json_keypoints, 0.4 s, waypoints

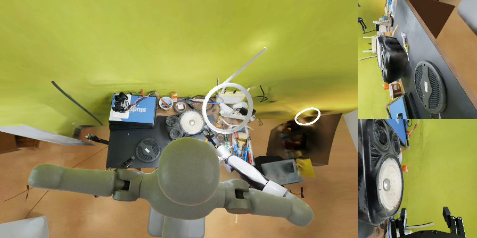R 360 -118 219, 76 63 -15, 14 5 99, 69. L 141 326 107, 69 -55 -47, -37 29 -88, 69. Camera -5 25 1317, 36 2 -93, 10 -99 1
{"right": {"points": [268.3, -194.3, 236.9, 353.2, -120.7, 175.7, 365.9, -116.0, 263.2]}, "left": {"points": [57.4, 391.1, 163.2, 124.0, 338.6, 67.5, 157.0, 312.8, 145.8]}}

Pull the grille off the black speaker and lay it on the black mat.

{"done": true}
